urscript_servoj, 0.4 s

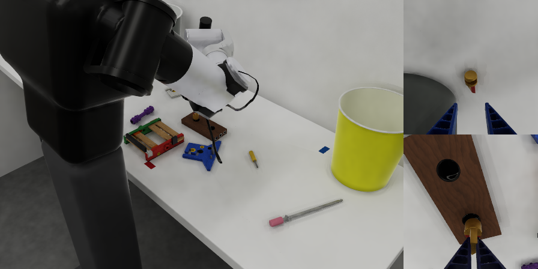R joints -56 -12 46 -73 -45 81 71, 382 52 62, 4 17 -98, -96 27 0, 8. L joints -22 39 -1 -86 21 84 -147, 418 464 72, 21 27 -94, -78 62 0, 33. Camera -364 -746 822, 54 56 -62, 72 -70 -1
servoj([-0.9777, -0.2156, 0.8073, -1.2749, -0.7854, 1.4108, 1.2412]) # right
rq_move(236) # right
servoj([-0.3770, 0.6882, -0.0106, -1.4998, 0.3638, 1.4650, -2.5618]) # left
rq_move(173) # left

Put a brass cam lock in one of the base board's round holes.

servoj([-1.0004, -0.2272, 0.8371, -1.2612, -0.8137, 1.3899, 1.2532]) # right
rq_move(255) # right
rq_move(172) # left
